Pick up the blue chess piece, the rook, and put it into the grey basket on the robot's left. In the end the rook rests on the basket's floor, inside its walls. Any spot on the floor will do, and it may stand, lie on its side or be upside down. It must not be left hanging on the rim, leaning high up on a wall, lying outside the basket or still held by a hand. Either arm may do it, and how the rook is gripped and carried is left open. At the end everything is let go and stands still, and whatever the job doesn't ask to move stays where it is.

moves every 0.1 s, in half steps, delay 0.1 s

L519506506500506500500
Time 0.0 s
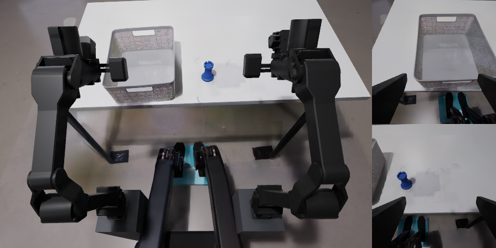C560 R560621374497562578600501503087 L436622371503564577600496499086

L538512513500510500500
L574528527500518500500
L600538536500522500500
L617548543500524500500
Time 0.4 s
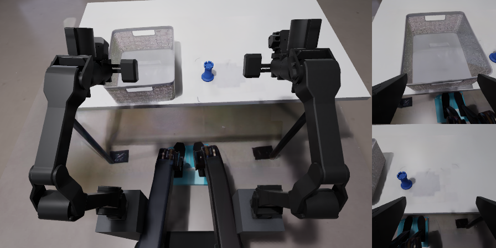C560 R560621374497562578600501503086 L450627375512564576599496488086

L623546544502522499500
L625546545502518499500
L625540545502516499500
L627538544500514500500
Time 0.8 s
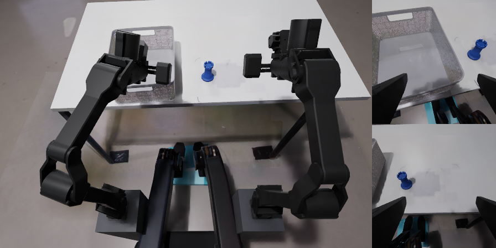C560 R560621374497562578600501503086 L475637384523564574596496474086

L627534544500512500500
L625536545503508501500
L624540546503506501500
L617548550502504499500
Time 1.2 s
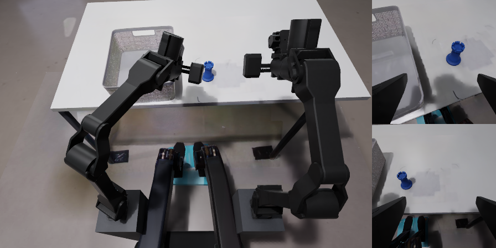C560 R560621374497562578600501503086 L501645393527563572594497467086

L614554553
L595574556
L576586562502498499500
L545586559502494499500
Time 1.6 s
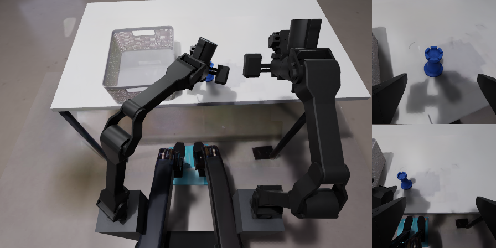C560 R560621374497562578600501503086 L520660404528563572594496466086

L525576551500494500500
L513550540
L510530529
L503510515
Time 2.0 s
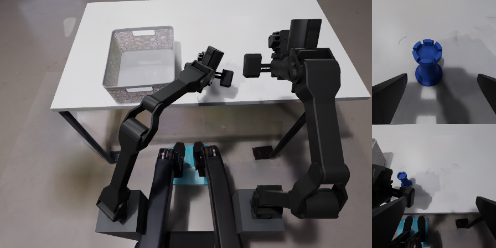C560 R560621374497562578600501503086 L524673412526564572595496469086

L501500504
hold
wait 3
L495510513500496500500
L490524524498494501500
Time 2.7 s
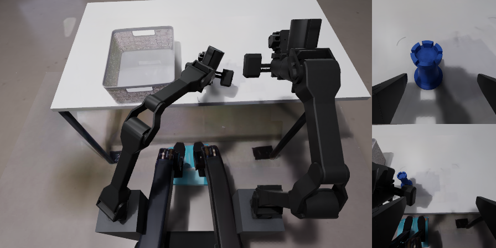C560 R560621374497562578600501503086 L525673413526564573595496469086

L489536537494492502500
L491542543494492502500
L494532538496494501487
L498528528497496499487
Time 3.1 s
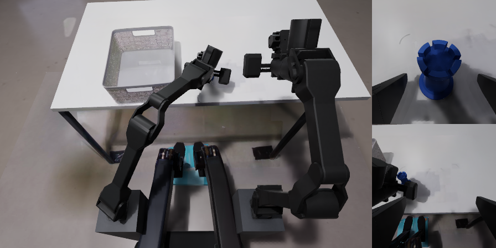C560 R560621374497562578600501503086 L522681421522566572597497474077

L496516519500498500479
L501510512500498500487
L500506507500500500460
L501502502500500500460
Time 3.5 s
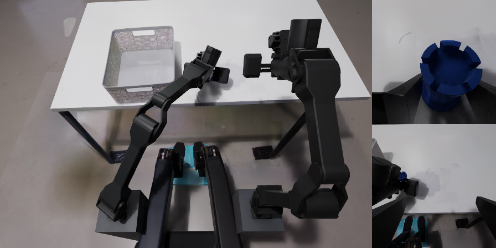C560 R560621374497562578600501503086 L522683424521567572597496475044

L498502501500500500460
L498502501500500500469
L500502500500500500469
L500502500500500500469
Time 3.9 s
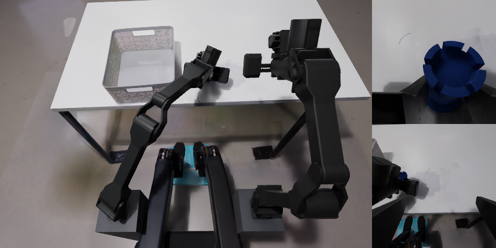C560 R560621374497562578600501503086 L522683424521566572597496475032

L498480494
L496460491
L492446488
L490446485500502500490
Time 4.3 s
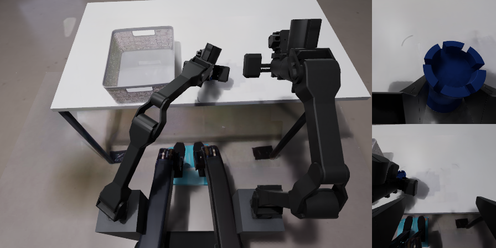C560 R560621374497562578600501503086 L522677422521566572597496475028

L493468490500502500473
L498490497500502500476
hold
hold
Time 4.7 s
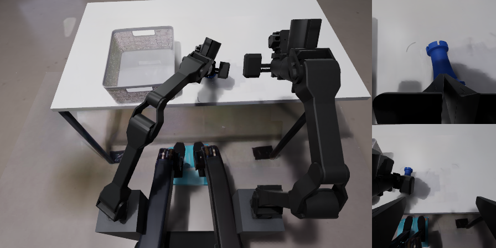C560 R560621374497562578600501503086 L521673421522566571596496474000

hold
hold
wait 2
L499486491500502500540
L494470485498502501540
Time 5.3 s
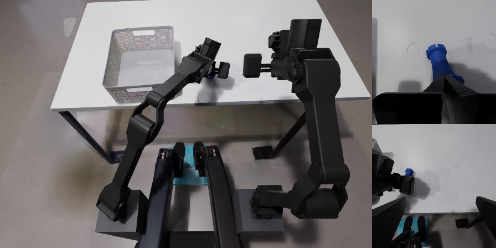C560 R560621374497562578600501503086 L521673421522566571596496474009

L484444463497506502540
L472420449496508501535
L451416439494510502518
L433420434492510503507
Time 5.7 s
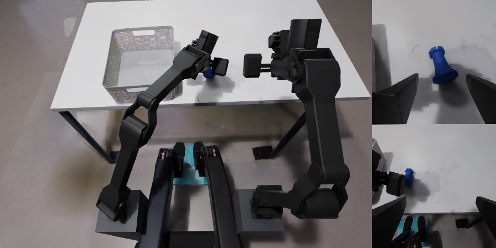C560 R560621374497562578600501503086 L515658412525568568595496469068

R491512511500498500479 L413436436491508504500
R481522525498496501479 L404446435489506505500
R461548549496496501490 L396460438489504505500
R447564568494496499509 L392466438491502504500
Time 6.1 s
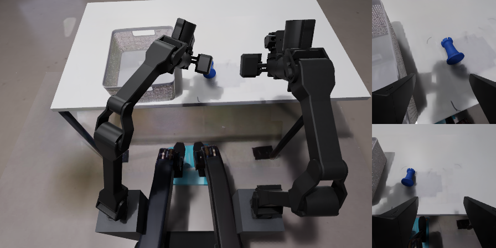C560 R556625379495563578600501505068 L496645399526574562594497465066

R438578579492498498500 L391474437492498503500
R436582583490500500500 L392480438492496503500
R435584586488504501500 L406484448494494502500
R435582586488506501500 L419486456495492503500
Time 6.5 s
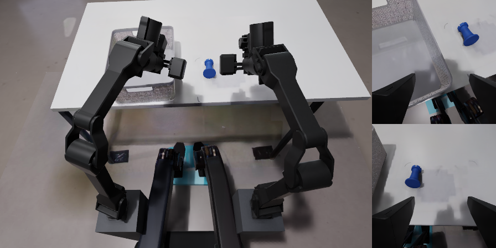C560 R543642395495568573600501506065 L475640388523577559595496468066

R434580587490506500500 L444492468497494502500
R436582587490506500500 L461494478498496501500
R439582588490506500500 L482498491
R442582586491506501500 L493500497
